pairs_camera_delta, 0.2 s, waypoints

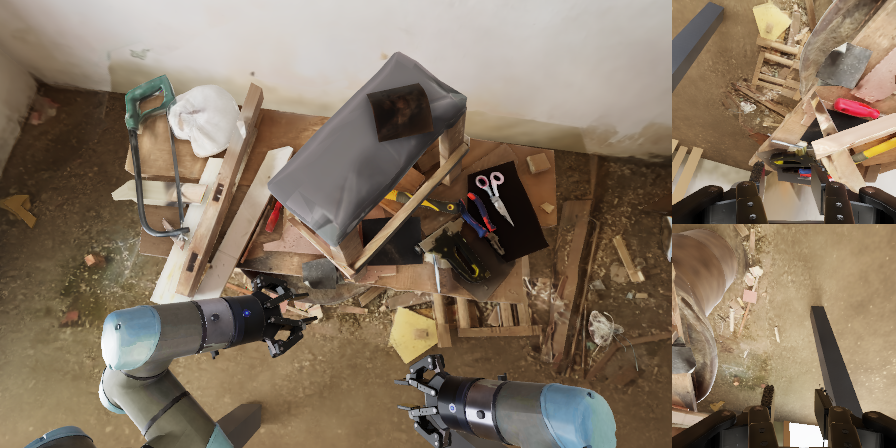R 120 296 698, -50 25 83, 3 96 -27, 36. L -56 152 728, 69 2 73, -33 -89 33, 41. Camera 977, 0 -27 -96

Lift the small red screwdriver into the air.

R: position x=+0 y=+0 z=+0 rotation rx=+0.0 ry=-0.1 rz=+0.0 grip=-1 | L: position x=-41 y=-73 z=+101 rotation rx=-4.4 ry=-10.6 rz=-21.4 grip=+1
